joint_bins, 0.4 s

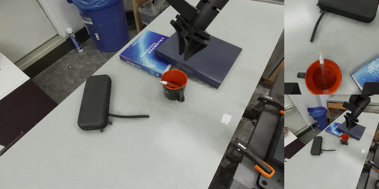R joints -19 108 87 -57 -39 -74, 390 -57 157, 35 54 -77, 86 -52 2, 28. Camera 221 309 518, 43 -39 -81, -79 -60 -13

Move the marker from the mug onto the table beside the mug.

130 137 133 123 127 116 95
